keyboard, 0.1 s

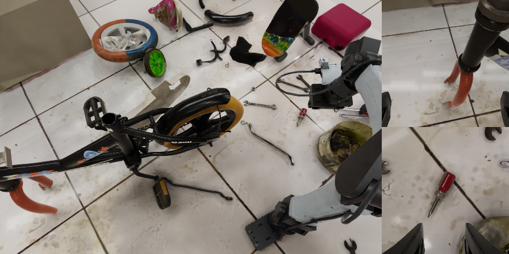R 396 578 346, 10 96 24, 99 -9 -5, 36. L -406 398 -19, -37 54 75, 89 0 45, 98. Camera 702, 0 91 42, 100 0 0

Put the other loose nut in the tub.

R> a19 f7 w18 j1
